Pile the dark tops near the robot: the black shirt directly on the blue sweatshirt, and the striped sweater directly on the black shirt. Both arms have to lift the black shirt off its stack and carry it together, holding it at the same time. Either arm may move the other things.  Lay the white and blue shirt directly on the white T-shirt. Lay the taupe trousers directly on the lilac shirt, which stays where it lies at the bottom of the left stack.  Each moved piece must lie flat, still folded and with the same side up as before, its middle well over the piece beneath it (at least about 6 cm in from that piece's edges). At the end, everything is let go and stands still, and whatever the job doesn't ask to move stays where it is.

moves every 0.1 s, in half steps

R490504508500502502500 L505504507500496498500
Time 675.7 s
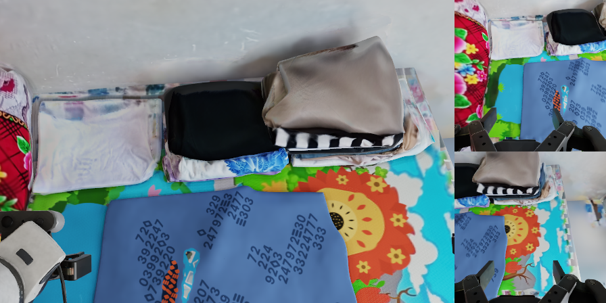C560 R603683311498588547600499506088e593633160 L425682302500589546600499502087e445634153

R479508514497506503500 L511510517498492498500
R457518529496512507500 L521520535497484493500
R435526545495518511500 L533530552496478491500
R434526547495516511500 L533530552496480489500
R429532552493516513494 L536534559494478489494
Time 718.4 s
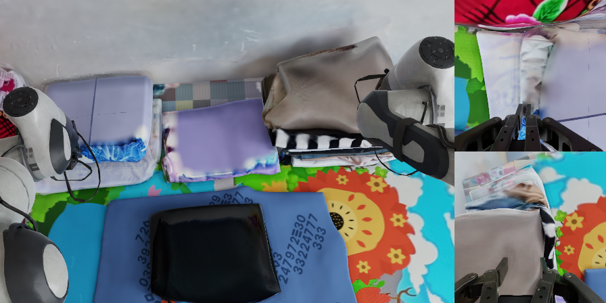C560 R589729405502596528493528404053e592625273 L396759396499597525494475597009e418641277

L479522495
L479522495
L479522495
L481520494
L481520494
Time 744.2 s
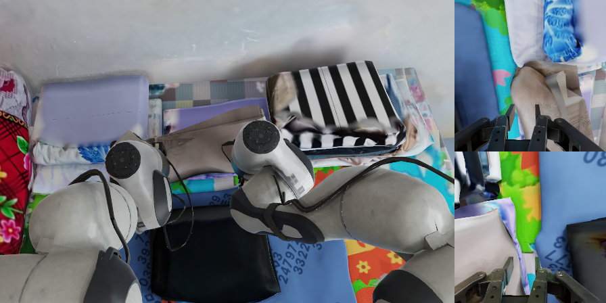C560 R506761381494596526493526404036e566637279 L455761383509590543498457590035e444629271

hold
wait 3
R498492498 L500490498
R499482496 L501480496
R504458493 L504456491
R511436488 L509432486
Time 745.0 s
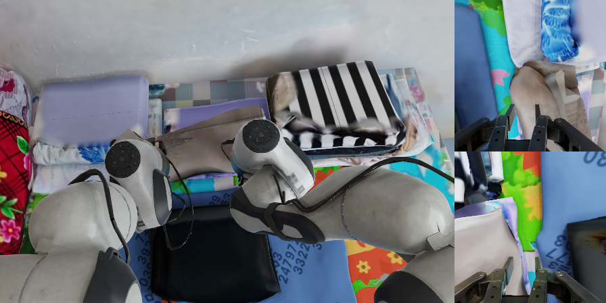C560 R506758381494596527493526404036e567635278 L455760384509590544498456590035e444629270

R528410484498500500509 L527400479498500500509
R543390481498500502509 L541378472496500499509
R559390482496500501516 L556374469496500501516
R567398482495498503508 L563380467496500501509
R555424481493496505511 L552410467496500501511
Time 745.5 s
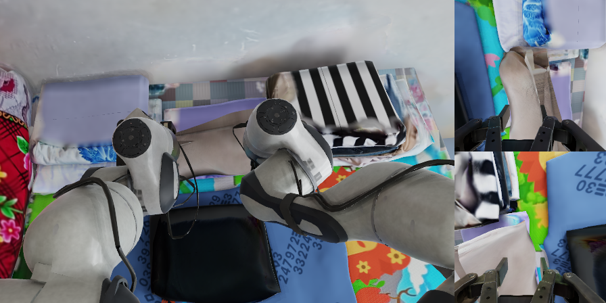C560 R515739381496596528492528404053e572626270 L464740385509589544498455590052e448621262

R539448482495496505500 L538438467
R518476483495496505500 L517468469
R501494486495496505500 L500488471
R490504488492496507500 L493498474
R488506491492496507500 L493498474
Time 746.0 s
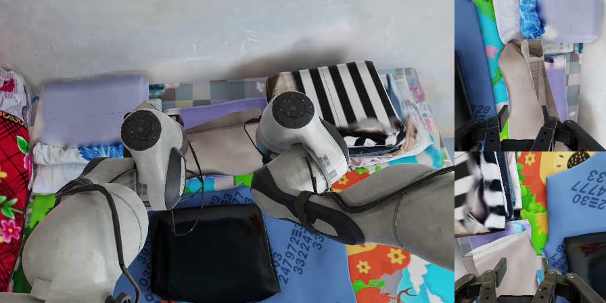C560 R520734380497596528492528404057e575622266 L468735385509589544499455590055e450619257

R487504495494496507500 L495498474
R489502495495496505500 L497498475
R492502498495496505500 L499496475
R494502501 L500494480
R497500503 L499492485
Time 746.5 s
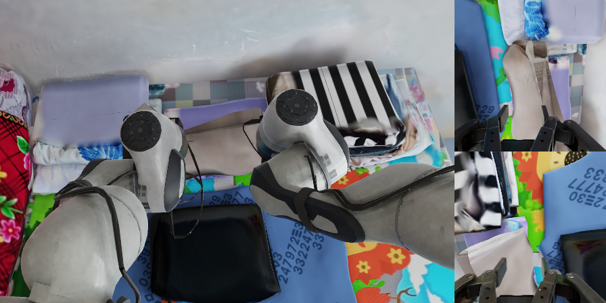C560 R519735378494596526493525403057e576622266 L468735382509590543498457590055e450618256

R497500505 L500494492
R497500505
R495500505
R497500505 L499504504
R497502505 L501504504
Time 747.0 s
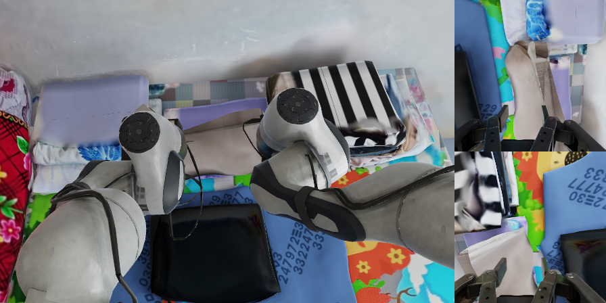C560 R519734378494597525493525403057e576622266 L468734381509590543498457590055e450617255

R497502503 L501504506
R497504503 L501504506
R497504503 L501504506
R497504503 L501504506
R498504502 L501504506
L501504506
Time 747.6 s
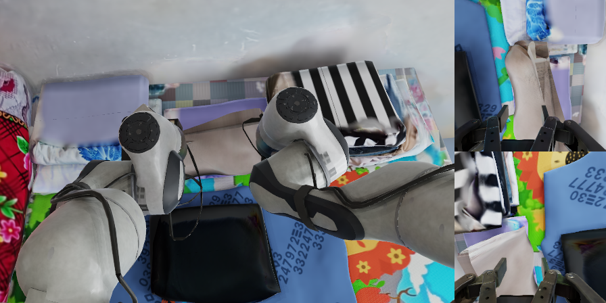C560 R519735379493597525493525403057e576622267 L468734381509590542498457590055e450617255

L501504506
L501504506
L501502506
L501502506
L501500506
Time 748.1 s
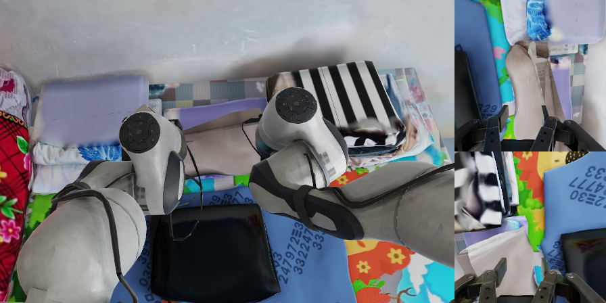C560 R518735379493597525493525403057e575623267 L468734381509590542498458591055e450617255

L501500506
L501498504
hold
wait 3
R500504502506500499500 L498506500502498500500
R497508505509498498500 L496510501506496501500
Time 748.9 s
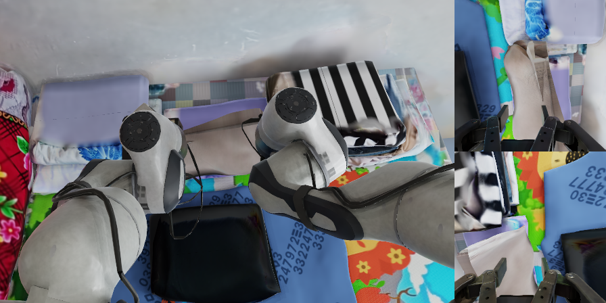C560 R518735379493597525493525403057e575623267 L468734382509590543498457590055e450618255

R492518510519496498500 L489524504511494505500
R487532513527492498500 L484538500515492505500
R484548517538490496500 L478552497521490509500
R480558516542488495500 L476562497525488510500
R474562515544488495500 L474566496528486510500
